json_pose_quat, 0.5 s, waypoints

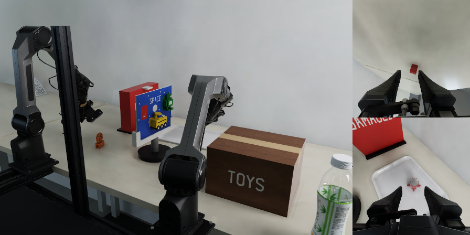R 547 -46 72, 36 61 -71, 86 -51 0, 58. L 281 418 64, 23 52 -82, -96 -3 -29, 45. Camera -507 -614 491, 79 52 -31, 55 -84 0
{"right": {"position": [0.547, -0.046, 0.072], "rotation": [0.189, -0.802, -0.459, -0.332], "gripper": 0.058}, "left": {"position": [0.281, 0.418, 0.064], "rotation": [0.286, -0.711, 0.636, 0.091], "gripper": 0.045}}

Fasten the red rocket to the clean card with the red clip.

{"left": {"position": [0.276, 0.446, 0.051], "rotation": [0.250, -0.680, 0.636, 0.265]}}
